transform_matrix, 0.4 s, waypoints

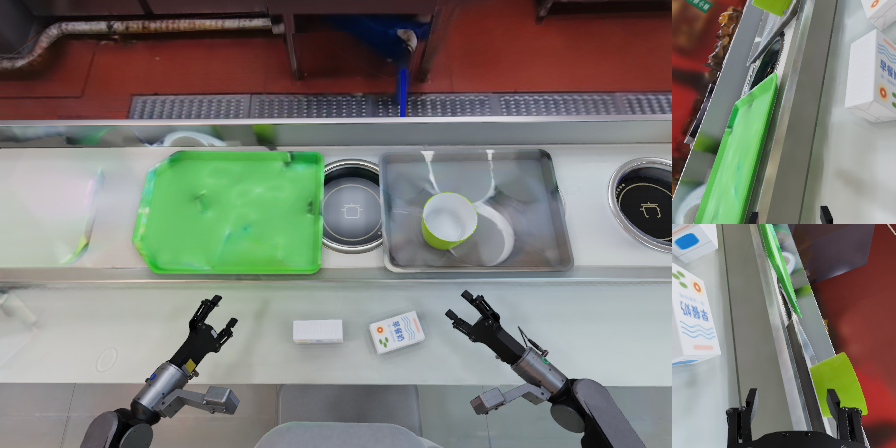R 306 -227 117, 73 68 -6, 29 -23 93, 69. L 309 253 105, 82 -45 -35, -49 -24 -84, 64. Camera 140 9 949, 39 1 -92, -2 -100 -2
right matrix: -0.613 0.292 0.734 0.306 0.699 -0.232 0.676 -0.227 0.368 0.928 -0.062 0.117; gripper: 0.069
left matrix: -0.293 -0.487 0.822 0.309 -0.860 -0.241 -0.450 0.253 0.418 -0.839 -0.348 0.105; gripper: 0.064

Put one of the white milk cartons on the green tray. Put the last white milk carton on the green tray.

right matrix: -0.756 0.535 0.378 0.313 0.384 -0.105 0.917 -0.161 0.531 0.838 -0.126 0.107; gripper: 0.070
left matrix: -0.294 -0.794 0.532 0.301 -0.710 -0.191 -0.677 0.181 0.640 -0.577 -0.508 0.095; gripper: 0.070
